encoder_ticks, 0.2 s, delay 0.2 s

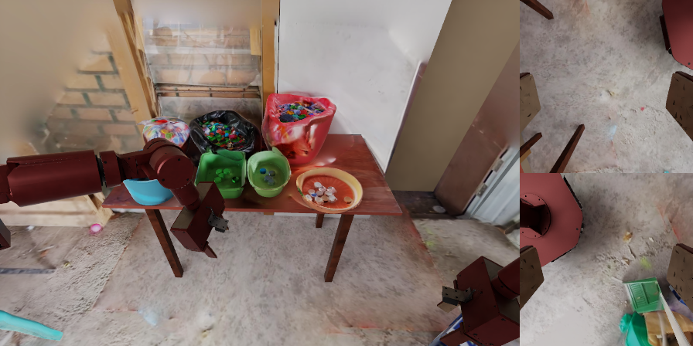R joints 148 -60 -90 -93 53 133 -41, 426 -384 130, -4 27 -96, 85 -49 -17, 74. L joints -26 84 20 -65 -114 64 53, 606 120 179, 2 -25 -97, -96 27 -9, 74. Base. Head 0 38. Camera 221 4 710, 78 1 -63, 0 -100 -2
3732,1365,1020,985,2655,3560,1576,74,1752,3005,2275,1303,749,2776,2650,74,0,0,2048,2048,2481

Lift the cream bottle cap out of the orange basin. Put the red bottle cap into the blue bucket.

3732,1365,1020,985,2655,3560,1576,74,1752,3005,2275,1303,749,2776,2650,74,10,3,2048,2048,2480
